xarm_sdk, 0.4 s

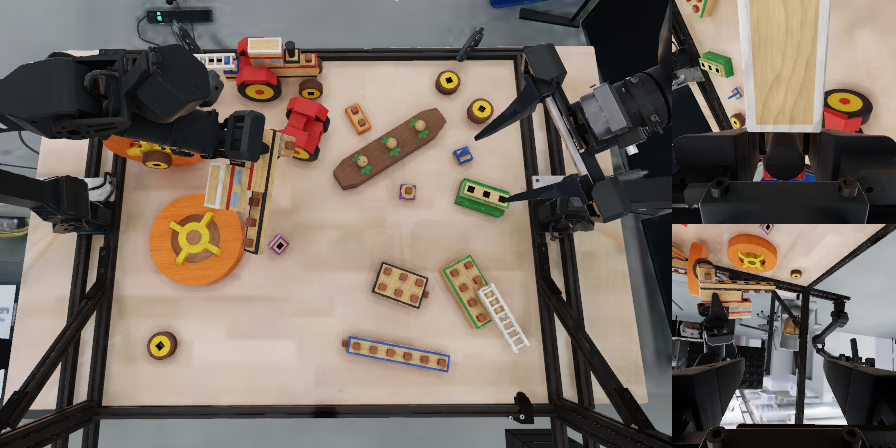R -24 -202 391, -29 85 -44, -93 -35 -7, 71. L 59 100 241, 9 -63 -77, 27 76 -59, 31. Camera -172 -22 805, 20 0 -98, -1 -100 0
right.set_servo_cartesian([-23.7, -201.9, 390.9, -171.2, 63.3, -61.4])
right.set_gripper_position(751)
left.set_servo_cartesian([58.8, 100.2, 241.4, -142.5, 13.8, 170.5])
left.set_gripper_position(333)

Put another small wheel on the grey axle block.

right.set_servo_cartesian([99.3, -149.6, 295.8, -185.2, 48.5, -99.4])
right.set_gripper_position(768)
left.set_servo_cartesian([58.8, 100.2, 241.4, -142.4, 13.7, 170.6])
left.set_gripper_position(0)
